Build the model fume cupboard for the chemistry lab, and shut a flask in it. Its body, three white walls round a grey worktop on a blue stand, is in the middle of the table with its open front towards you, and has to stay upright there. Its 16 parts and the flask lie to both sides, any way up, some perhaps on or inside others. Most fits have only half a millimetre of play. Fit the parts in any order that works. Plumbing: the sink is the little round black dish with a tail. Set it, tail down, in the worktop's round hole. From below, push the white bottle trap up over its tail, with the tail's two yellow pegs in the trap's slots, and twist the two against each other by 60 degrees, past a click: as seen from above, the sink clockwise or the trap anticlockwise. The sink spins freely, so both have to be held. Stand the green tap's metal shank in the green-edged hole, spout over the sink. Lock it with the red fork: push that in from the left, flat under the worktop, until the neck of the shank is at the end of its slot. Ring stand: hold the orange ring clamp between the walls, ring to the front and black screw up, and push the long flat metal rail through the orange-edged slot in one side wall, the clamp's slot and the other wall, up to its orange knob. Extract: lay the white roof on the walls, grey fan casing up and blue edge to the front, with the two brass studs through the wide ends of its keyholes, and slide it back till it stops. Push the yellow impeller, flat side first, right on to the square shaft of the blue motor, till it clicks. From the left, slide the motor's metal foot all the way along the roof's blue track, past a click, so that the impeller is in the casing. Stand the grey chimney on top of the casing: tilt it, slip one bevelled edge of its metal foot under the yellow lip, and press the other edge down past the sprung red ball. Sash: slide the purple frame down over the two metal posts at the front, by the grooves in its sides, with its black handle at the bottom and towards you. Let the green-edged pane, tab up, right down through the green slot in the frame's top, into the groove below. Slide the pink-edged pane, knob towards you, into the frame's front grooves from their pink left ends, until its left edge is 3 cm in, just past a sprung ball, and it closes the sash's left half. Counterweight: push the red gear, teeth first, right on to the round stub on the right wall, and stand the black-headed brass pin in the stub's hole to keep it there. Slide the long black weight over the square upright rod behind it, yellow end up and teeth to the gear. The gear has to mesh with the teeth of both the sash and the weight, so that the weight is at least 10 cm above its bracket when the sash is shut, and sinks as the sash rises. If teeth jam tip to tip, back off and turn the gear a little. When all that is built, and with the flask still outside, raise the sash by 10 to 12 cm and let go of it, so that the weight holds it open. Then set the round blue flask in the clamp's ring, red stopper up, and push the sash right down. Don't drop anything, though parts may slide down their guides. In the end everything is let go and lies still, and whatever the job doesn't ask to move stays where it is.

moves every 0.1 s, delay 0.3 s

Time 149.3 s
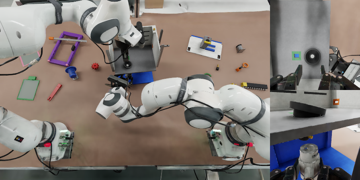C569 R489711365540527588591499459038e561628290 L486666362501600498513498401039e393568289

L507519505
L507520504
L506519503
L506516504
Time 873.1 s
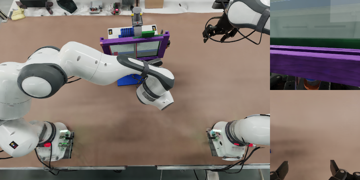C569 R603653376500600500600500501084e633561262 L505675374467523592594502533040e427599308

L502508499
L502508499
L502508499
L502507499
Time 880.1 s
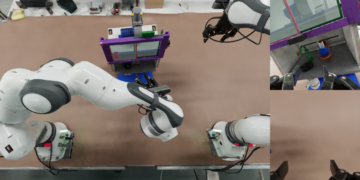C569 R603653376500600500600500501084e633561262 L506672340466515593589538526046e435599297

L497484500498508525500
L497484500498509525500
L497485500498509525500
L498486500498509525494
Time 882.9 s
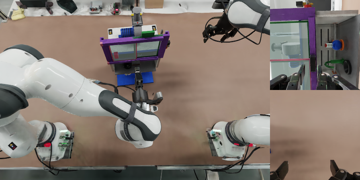C569 R603653376500600500600500501084e633561262 L501655338490500599500600500027e418580292

hold
L500500509498500500500
L501500517497500500500
L501500526496500500500
L500499531495499500500
L499500527494499500500
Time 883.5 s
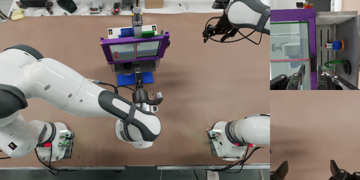C569 R603653376500600500600500501084e633561262 L502655339491502600500600498027e418580292

L500502521494499499500
L501504512493500499495
L501508504491500499495
L500511500492499500494
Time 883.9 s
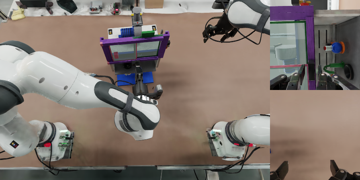C569 R603653376500600500600500501084e633561262 L501655348491507599501600493027e414578293

L498515498493498500500
L496524498494497500500
L495533497495497500500
L495543498495497500500
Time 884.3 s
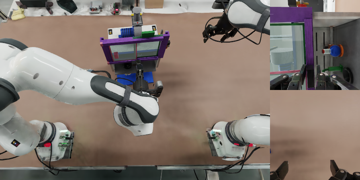C569 R603653376500600500600500501084e633561262 L503656349493511599501599489021e413577294

L495551498495497500500
L496559498495497499500
L497562498495497499500
L499560497496497499500
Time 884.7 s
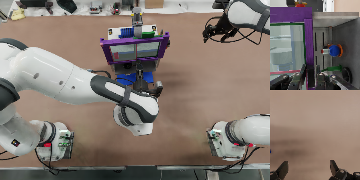C569 R603653376500600500600500501084e633561262 L502658349493511599500599489021e413578295

L500554497497497499500e526533524
L501544496498497498500e523531521
L502537497499497498500
L503530498499496498500
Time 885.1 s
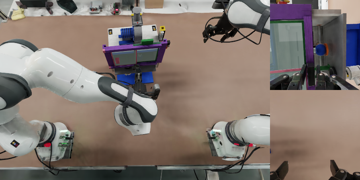C569 R603653376500600500600500501084e633561262 L501671350493515599499599485021e417582298

L503524499500496498500
L504521499500496498500
L505521499500496498500
L505524499499497498500
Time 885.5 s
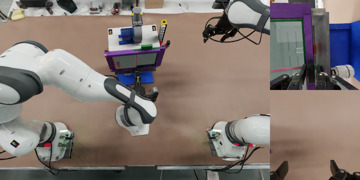C569 R603653376500600500600500501084e633561262 L501678349493515599499599484021e419586301

L505527499499497498500
L505527499499497498500
L504527499498497498500
L504527499498497498500
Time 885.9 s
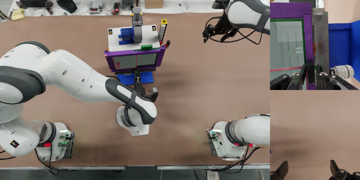C569 R603653376500600500600500501084e633561262 L501678349493514599499599486021e420587302

L504527499497497498500
L504527499497497498500
L504527499497497498500
L504527499497497499500
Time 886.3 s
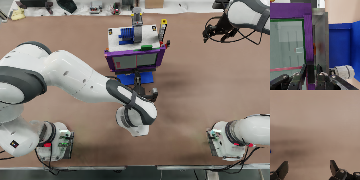C569 R603653376500600500600500501084e633561262 L501678349493513599500599487021e421588302

L504526498496498500500
L503521498497498501500
L502512497
L502503497
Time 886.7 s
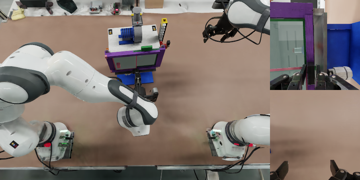C569 R603653376500600500600500501084e633561262 L501680349492514599502599486021e422589303

L501502497
L501502497
L501502497
L501502497
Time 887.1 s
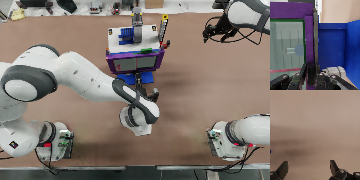C569 R603653376500600500600500501084e633561262 L501684350490515598502599485021e425593304

L501502497
L501502497
L501502497
L501502497
L500502497
L500502497
L499500497504501501500
L497498497509500501500
L496497496512500502506
L494496496515500501506
L495496491512499500506
L496493489509499499500
L497493487505499499500
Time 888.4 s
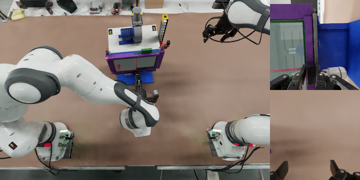C569 R603653376500600500600500501084e633561262 L502684349491509599500600491025e427594303

L497493488503499498500
L496493489503498498500
L494490491503497498500
L492487494503496498500
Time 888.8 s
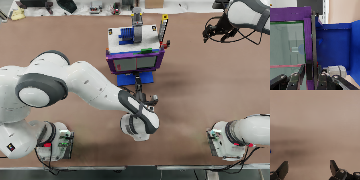C569 R603653376500600500600500501084e633561262 L502685345492502600499600498028e431597301

L492485495503496498500
L491484496503495498500
L490483498504495498500
L489484500504495498500
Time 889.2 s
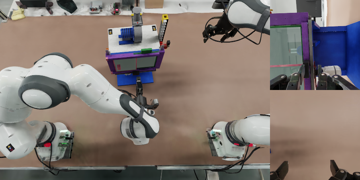C569 R603653376500600500600500501084e633561262 L503687341494503600499600497028e432599300

L488485502503495499500
L488485503503495499500
L488485503503495499500
L488485503503495499500
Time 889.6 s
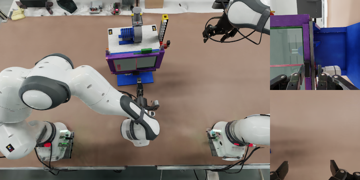C569 R603653376500600500600500501084e633561262 L504687339494503600499600497028e433599300

L490487503503496498500
L493490502502497499500
L496493502
L498496502
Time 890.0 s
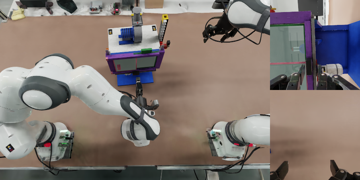C569 R603653376500600500600500501084e633561262 L502685339491500600499600500028e433599300

L499497501
L499498501
L499498501
L499498501
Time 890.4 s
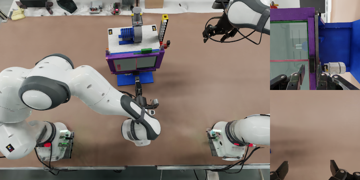C569 R603653376500600500600500501084e633561262 L501683340489499599500600501028e433599300

L499498501
L499498501
hold
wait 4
L500501490
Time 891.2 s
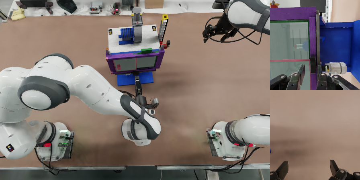C569 R603653376500600500600500501084e633561262 L501683340489499599500600501028e433599300

L501501483
L502500479
L503499480
L503499482
L503499484
L502500485
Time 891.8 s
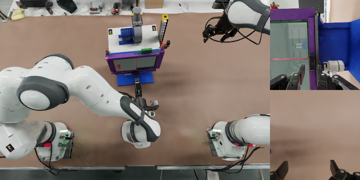C569 R603653376500600500600500501084e633561262 L501683337490501599500600499028e433598299

L502501486
L502501486
L503502486
L503502488
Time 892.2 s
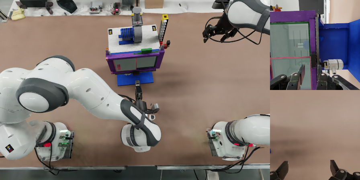C569 R603653376500600500600500501084e633561262 L501682332490501600499600499028e434598297

L502503491
L502504493
L502504495
L502504496
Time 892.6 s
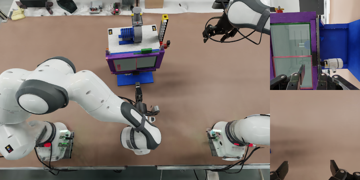C569 R603653376500600500600500501084e633561262 L502682330491501600499600499028e434598296

L502504496
L502505496
L502506497
L502506499
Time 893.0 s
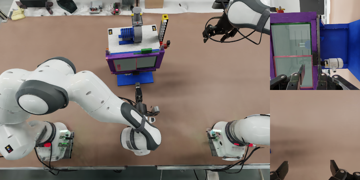C569 R603653376500600500600500501084e633561262 L502681330491500600499600500028e434598296

L502504501
L502502502
L501500502
L501498501
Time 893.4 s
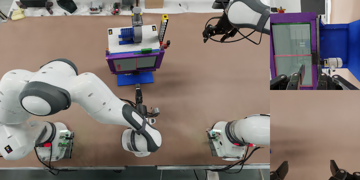C569 R603653376500600500600500501084e633561262 L502683328490499600500600501028e436600296

L500498500
L500498499
L500498499
L500498499
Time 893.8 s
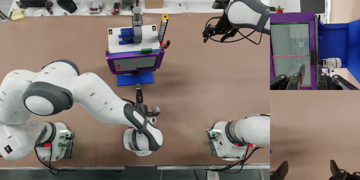C569 R603653376500600500600500501084e633561262 L502683329489500599500600500028e436601296

L500498499
L500498500
L499498500
L499498500
L499498500
L499498500
L499498500
L499498500
L499498500
L499498500
L499498501
L499498501
L499498501
L499498501
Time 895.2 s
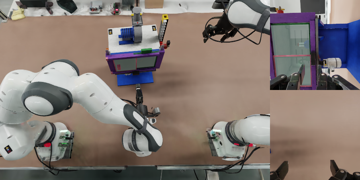C569 R603653376500600500600500501084e633561262 L502683328490499599500600501028e436601296

done
